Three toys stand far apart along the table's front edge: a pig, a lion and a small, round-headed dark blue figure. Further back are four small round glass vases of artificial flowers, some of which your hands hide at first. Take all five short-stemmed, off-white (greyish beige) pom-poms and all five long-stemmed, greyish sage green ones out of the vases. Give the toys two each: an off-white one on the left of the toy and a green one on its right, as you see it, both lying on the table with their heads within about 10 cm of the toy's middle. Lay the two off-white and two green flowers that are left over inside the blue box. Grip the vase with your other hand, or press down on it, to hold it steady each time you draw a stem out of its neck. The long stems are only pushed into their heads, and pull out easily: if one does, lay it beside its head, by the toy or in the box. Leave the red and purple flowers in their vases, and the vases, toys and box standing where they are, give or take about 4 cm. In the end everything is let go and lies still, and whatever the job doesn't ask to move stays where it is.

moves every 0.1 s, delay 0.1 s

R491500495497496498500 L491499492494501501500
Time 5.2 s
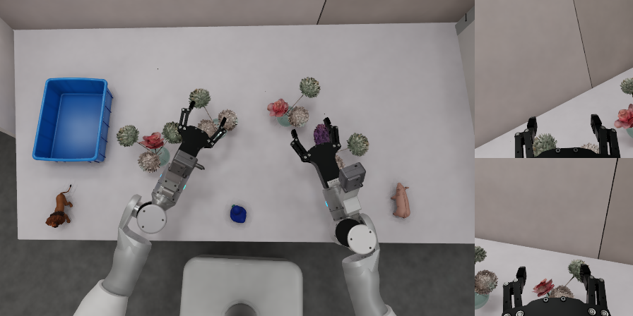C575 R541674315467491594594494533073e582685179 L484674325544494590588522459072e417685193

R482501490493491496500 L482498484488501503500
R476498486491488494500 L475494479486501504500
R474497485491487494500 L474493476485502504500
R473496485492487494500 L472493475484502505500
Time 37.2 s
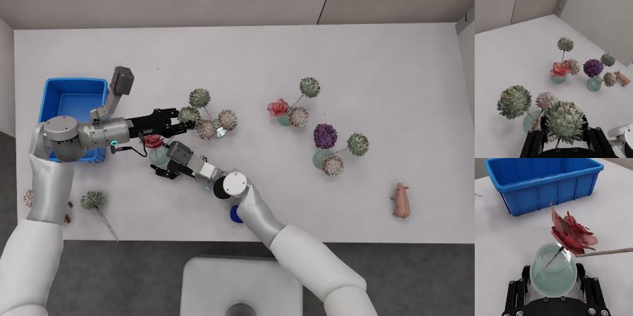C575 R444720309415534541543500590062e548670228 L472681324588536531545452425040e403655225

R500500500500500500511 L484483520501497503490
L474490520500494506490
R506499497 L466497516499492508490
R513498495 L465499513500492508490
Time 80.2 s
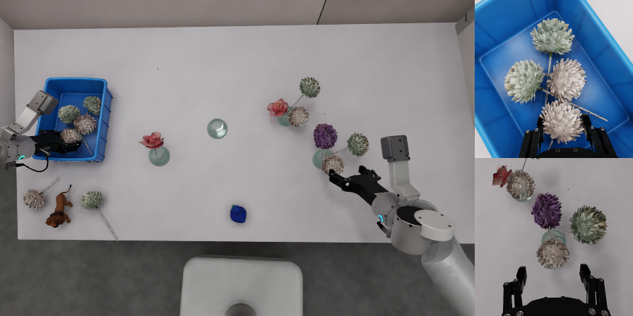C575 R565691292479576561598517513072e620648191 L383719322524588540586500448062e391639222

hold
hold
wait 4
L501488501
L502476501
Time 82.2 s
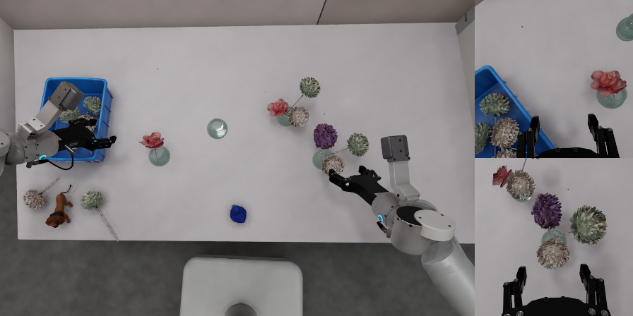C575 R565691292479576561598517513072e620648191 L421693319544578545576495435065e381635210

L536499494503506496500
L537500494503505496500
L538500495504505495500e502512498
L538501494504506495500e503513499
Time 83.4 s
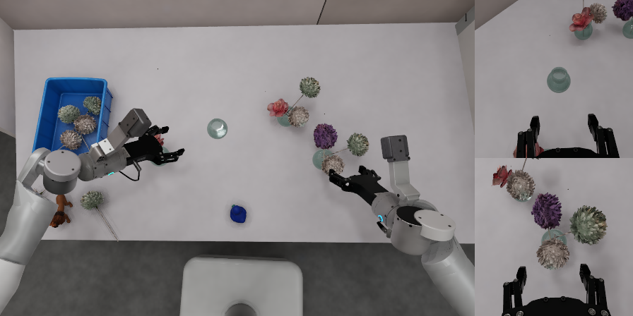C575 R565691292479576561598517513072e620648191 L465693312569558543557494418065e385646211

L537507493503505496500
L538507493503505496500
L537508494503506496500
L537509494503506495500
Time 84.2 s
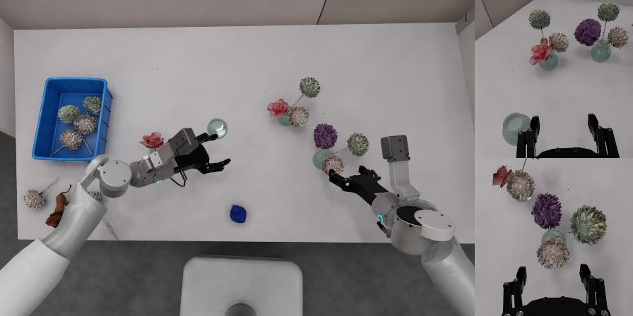C575 R565691292479576561598517513072e620648191 L496699307582544537543497410065e397657218

L536510495503505496500e521518506
L535510495502504496500
L535510496502503496500
L535513495502503497500
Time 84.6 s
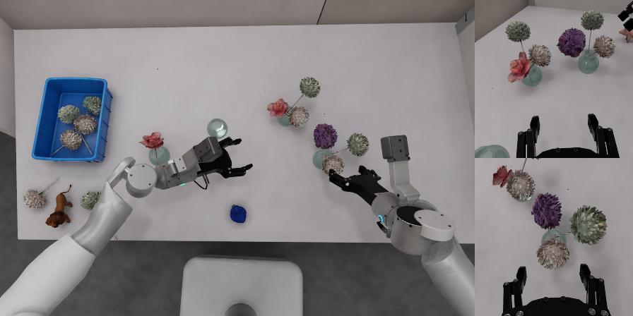C575 R565691292479576561598517513072e620648191 L509701306586538534538499407065e404662220

L535514494502504497500
L534513495502504497500
L534514495
L534515495
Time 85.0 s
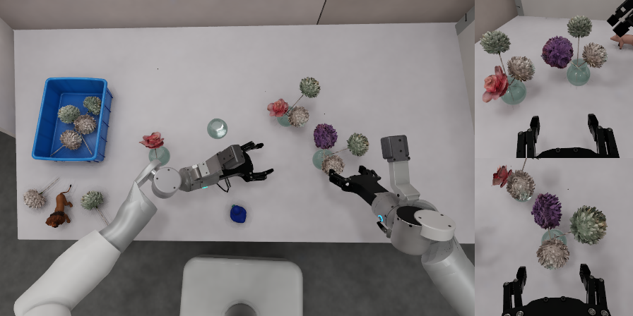C575 R565691292479576561598517513072e620648191 L523706304588534532534500406065e414666223

L535515495
L532515495
L520511496
L515511498
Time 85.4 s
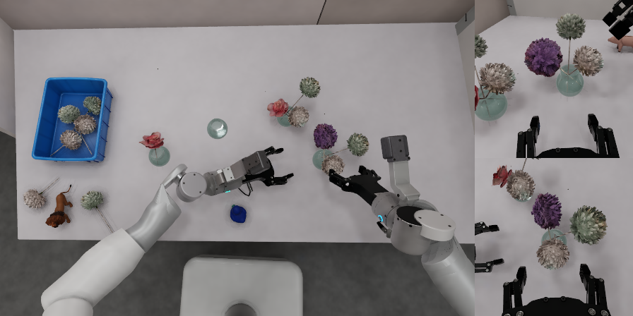C575 R565691292479576561598517513072e620648191 L536711302589534531533500406065e423669225

L515511499
L517511497
L514509498
L507506498
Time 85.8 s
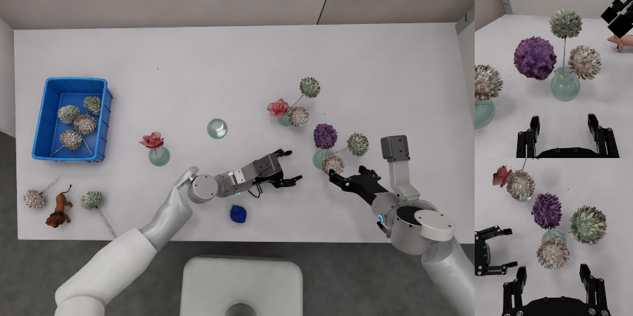C575 R565691292479576561598517513072e620648191 L541714301589534531533500406065e428670225

L505506498
L505507499
L507507499
L506507499
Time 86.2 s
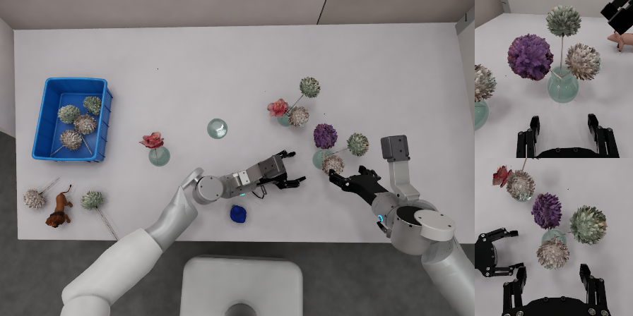C575 R565691292479576561598517513072e620648191 L543716301589534531533500406065e431671226

L506507499
L506507499
L504505499
L502503499
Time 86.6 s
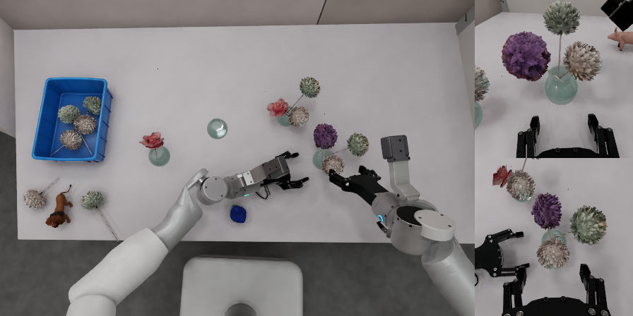C575 R565691292479576561598517513072e620648191 L545718301589534531533500406065e433671226

L500502499
L500502499
L500502499
L500502499
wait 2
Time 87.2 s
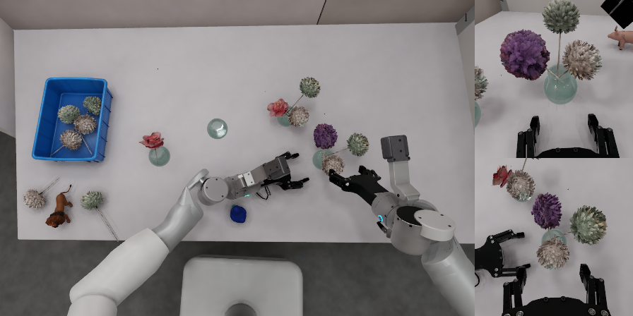C575 R565691292479576561598517513072e619649191 L545719301589534531533500406065e435671226

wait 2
R498511505500500500494 L510499504500500500507
R497522509500500500494 L521498509500500500507
R495526510 L525498510501501499505
R495522510 L521501509
R495517508 L516503508
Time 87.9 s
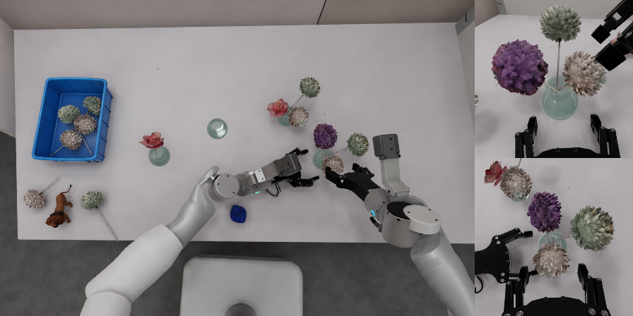C575 R564699296479576561598516513067e617653193 L554719303589534531533500406072e443670228

R496514506 L513501507
R498508504 L506500504
R498507503 L505500503
R498507504 L506501504
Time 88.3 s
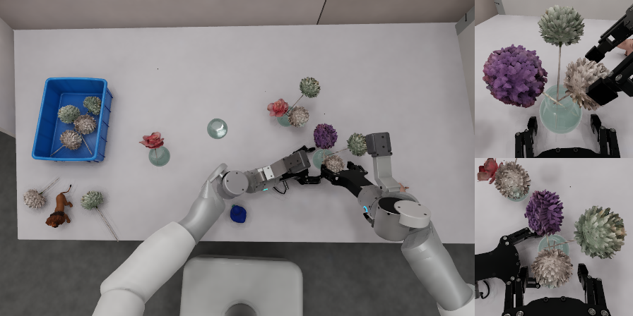C575 R563703298479576561598516513067e615656194 L558720305589534531533500406072e450668229

R498508504 L508500503
R498507504 L506500503
R498507504 L506500503
R498507504 L506500504
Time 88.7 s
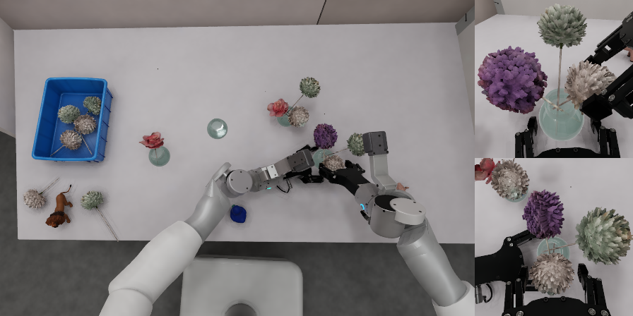C575 R562706299479576561598517513067e614657195 L560721306589534531533500406072e454667229

R499505503 L505500503
R499503501 L502499502
L500498501
L500498501
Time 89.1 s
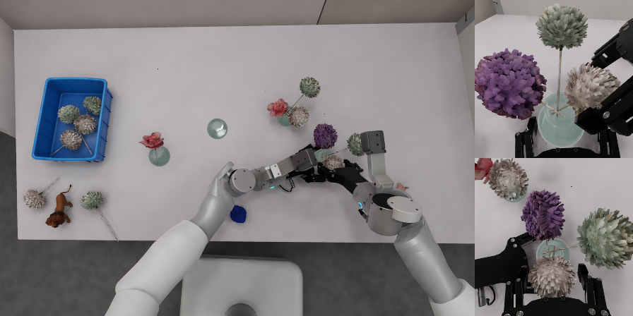C575 R562707300479576561598517513067e613657196 L562721306589534531533500405072e457666229

L499499502
L499499502
hold
hold
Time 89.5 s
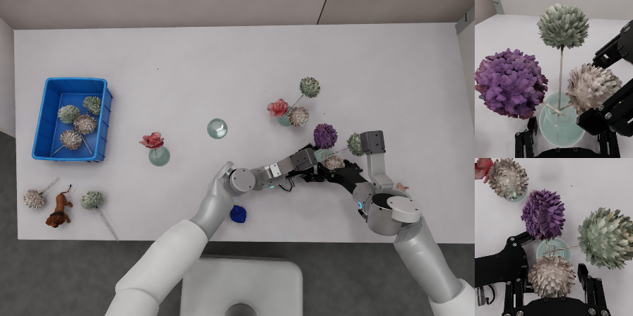C575 R562707300479576561598517513067e613657196 L562721307589534531533500406072e457666229

hold
R500500500500500500460 L500499500500500500476
R500500500500500500460 L500499500500500500476
R500500500500500500465 L500500500500500500484
R500500500500500500472 L500500499500500500488
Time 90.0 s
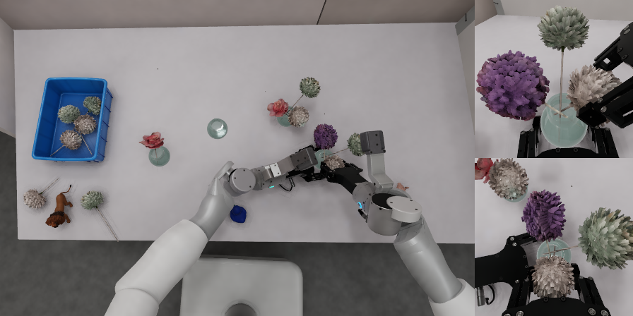C575 R562707300479576561598517513047e613657196 L562720307589534531533500406060e457666230

R500500500500500500472 L500500500500500500488
R500500500500500500472 L501500500500500500488
hold
hold
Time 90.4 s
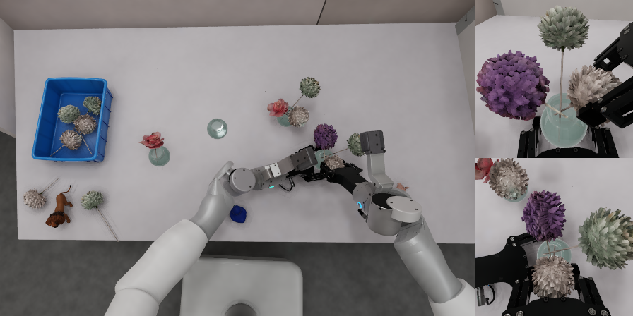C575 R562707300479576561598517513047e614657195 L562720307589534531533500406060e457666230

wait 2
R503491493
R505482486
R506477485
R505480487
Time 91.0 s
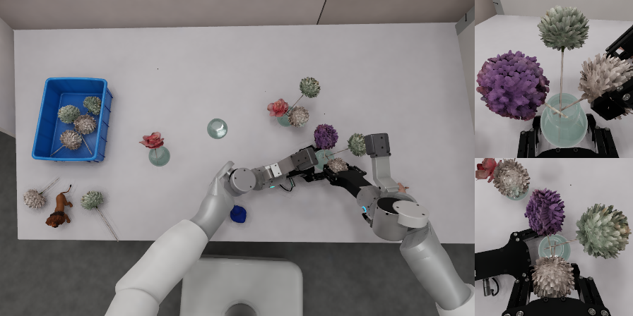C575 R563701295478576561598517513047e616654193 L562720307589534531533500406060e457666230

R504483489
R504486491
R503489493
R502492495
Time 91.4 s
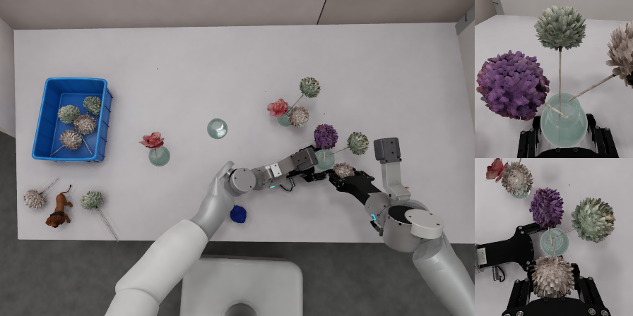C575 R564696292479577561598517513047e619650190 L562720307589534531533500406060e457666230

R501493496
R501492497
R501492497
R501492497
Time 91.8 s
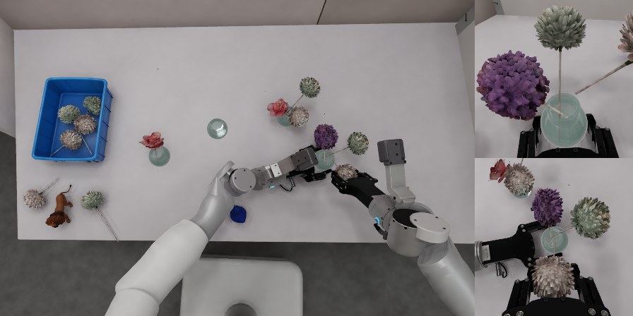C575 R565693291478576561598517513047e620648189 L562720307589534531533500406060e457666230

R501493497
R501495499
R501498500
hold
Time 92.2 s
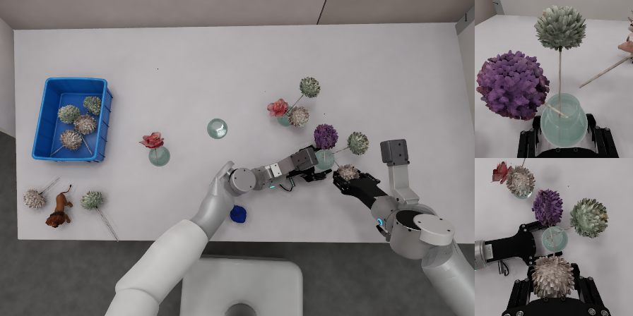C575 R565692290479576561598517513047e621647188 L562720307589534531533500406060e457666230

hold
R509507500503505499490
R517515500507510499490
R521524494508513500490
R523526492509515501490
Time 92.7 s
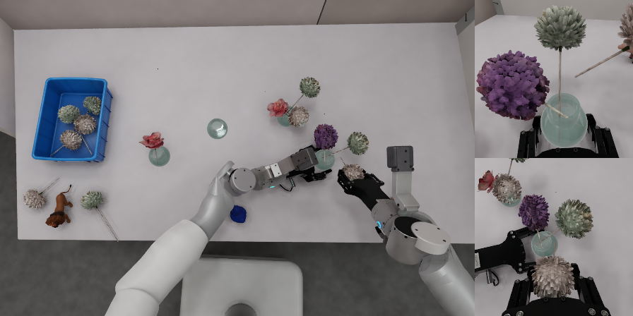C575 R571696291488570571599515502047e621647184 L562720307589534531533500406060e457666230

R523525490509515501490
R523524488509515500490
R523522488509516500490
R521523486509516501490
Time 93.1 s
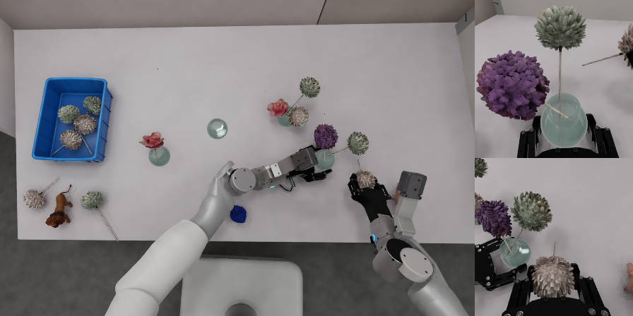C575 R582703288506557582597517481047e620649176 L562720307589534531533500406060e457666230

R520524486509515501490
R517523487507514501490
R513519489504510501490
R509516493503507501490
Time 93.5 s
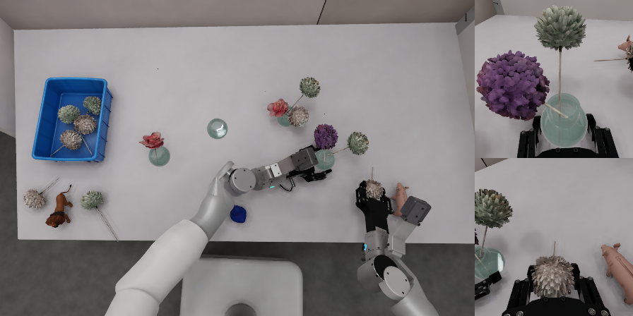C575 R589711284523546586591521464047e616656171 L562720307589534531533500406060e457666230

R507514495503506500490
R505513495503505500490
R504511496502504500490
R504510497501504500490
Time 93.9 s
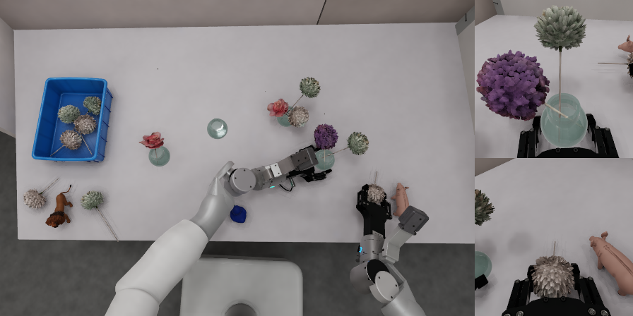C575 R591715283528543586589522460047e614659170 L562720307589534531533500406060e457666230

R502506498
R501505499501501500490
R502506499502502500490
R502509499
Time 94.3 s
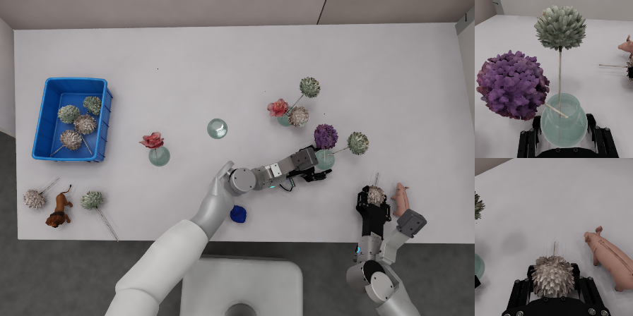C575 R593717282531541586587523457047e612661169 L562720307589534531533500406060e457666230

R501507499
R500502500
R500502499e497504497
Re497504497
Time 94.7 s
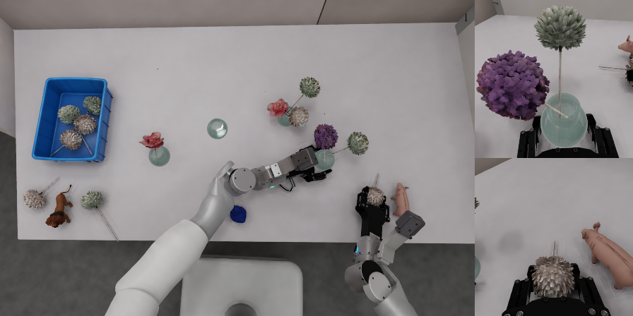C575 R593718282531541586587523457047e611662169 L562720307589534531533500406060e457666230

hold
hold
hold
R500501499500501500520
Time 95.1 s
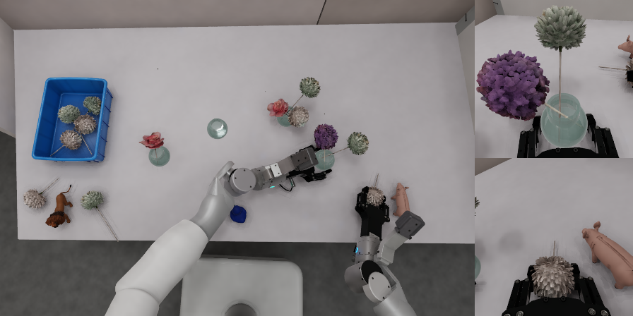C575 R593718282532541586587523457047e611663168 L562720307589534531533500406060e457666230

R500500499500501500520
R499500500500500500516
hold
R499488496501501500500
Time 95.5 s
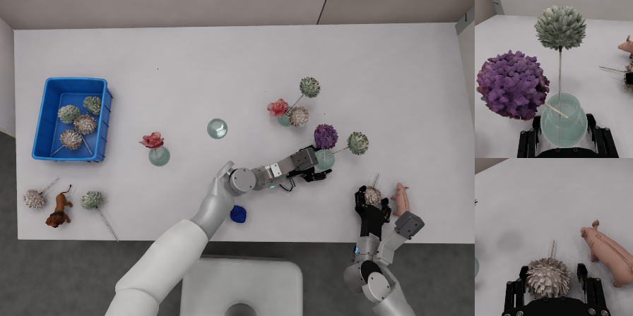C575 R593719282532541585587523456066e611663168 L562720307589534531533500406060e457666230

R499477492
R494463496501503500500
R489456501501505500500
R478457515503505500500
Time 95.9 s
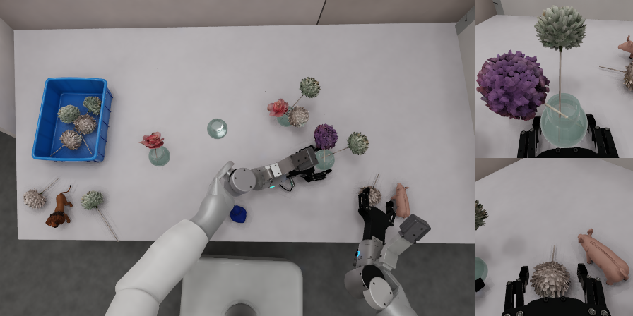C575 R591707279537541583585522452066e611663169 L562720307589534531533500406060e457666230

R472463526504505500500
R471473529503504501500
R474479529503504501500e462534525
R477485529502504500500e458532523
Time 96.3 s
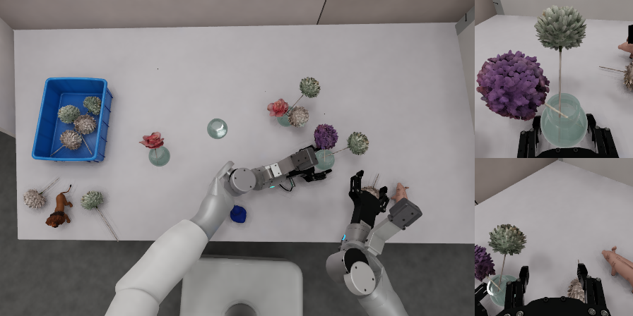C575 R580695291543537582581523447066e600673181 L562720307589534531533500406060e457666230

R479489529502504501500
R485493532502504500500
R489498530e466515521
R493500522e470513511
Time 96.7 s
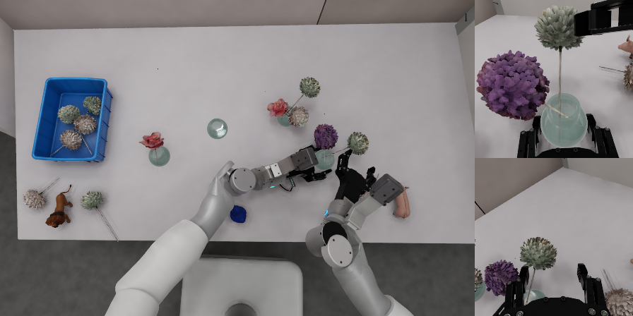C575 R575693302547536581580523444066e589680189 L562720307589534531533500406060e457666230

R499505515500502501500
R503505515
R504504514
R503503511e486505501
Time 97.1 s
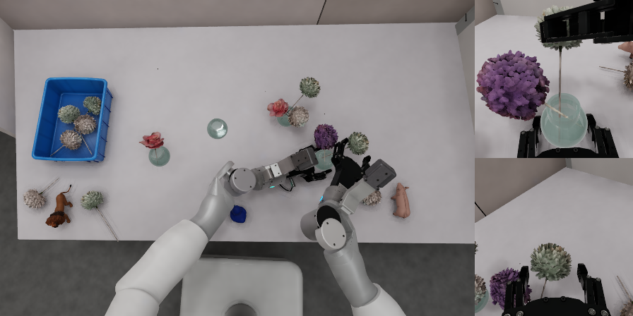C575 R575695308547536580579523443066e582683192 L562720307589534531533500406060e457666230

R502502508e483507498
R502505506
R503503505
R503501505
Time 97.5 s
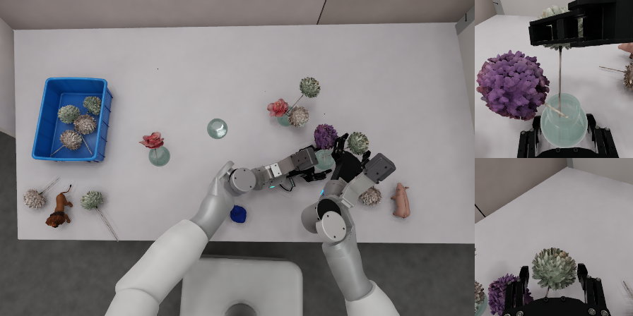C575 R576697311547536580579523443066e578685193 L562720307589534531533500406060e457666230

R503501506e490503500
R502502506e488504499
R501503502
hold
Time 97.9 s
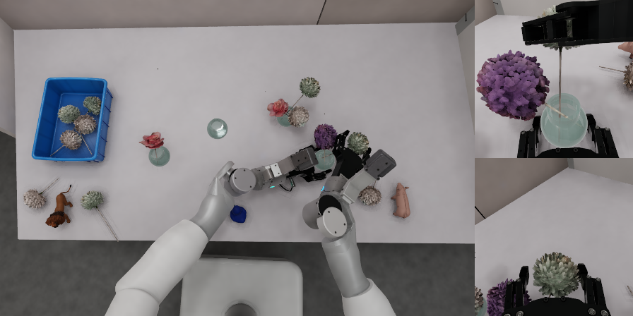C575 R577697313547536580579524443066e576685193 L562720307589534531533500406060e457666230

hold
hold
R501500500500500500460
R501500500500500500460
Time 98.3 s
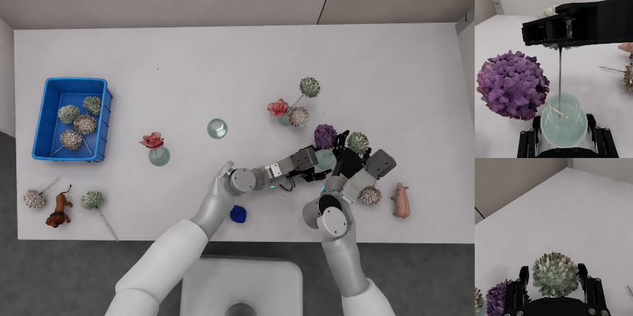C575 R577697313547536580579524443052e576685193 L562720307589534531533500406060e457666230

R500500500500500500465
R500500500500500500470
R500500500500500500470
R500500500500500500470
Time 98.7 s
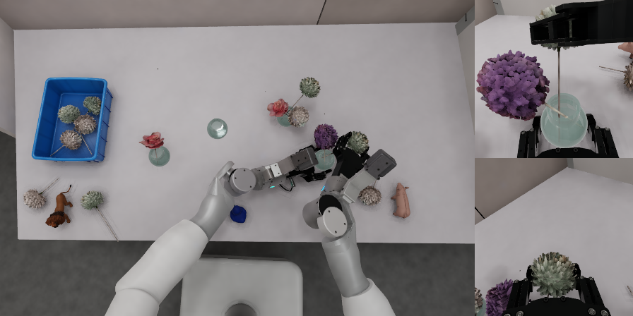C575 R577697313547536580579524443049e577685193 L562720307589534531533500406060e457666230

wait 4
R508492503
R516483505
R526470508
R529463510
R523464508e500498508
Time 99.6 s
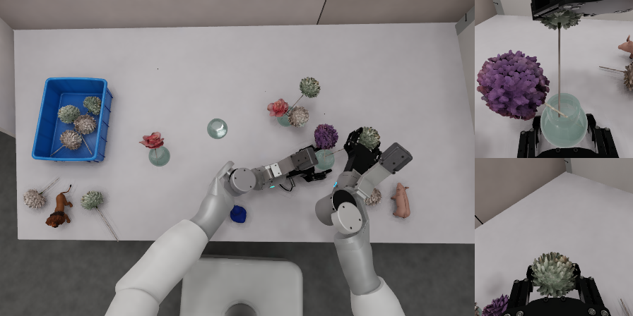C575 R587687315547537580579523443049e579684195 L562720307589534531533500406060e457666230

R515469505e494500507
R505484502
R502492501
R499498500
